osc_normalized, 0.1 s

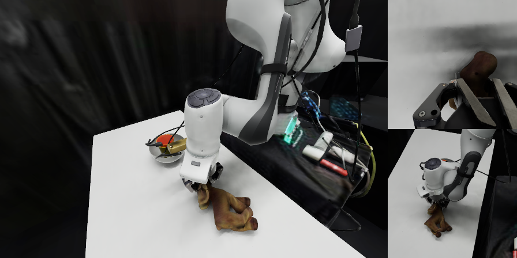R 515 76 27, 0 0 -100, -100 9 0, 44. Camera 658 283 456, -41 -72 -57, -85 52 -5

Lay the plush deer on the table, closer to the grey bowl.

[-0.039, -0.096, 0.070, 0.005, 0.004, 0.040, 0.91]
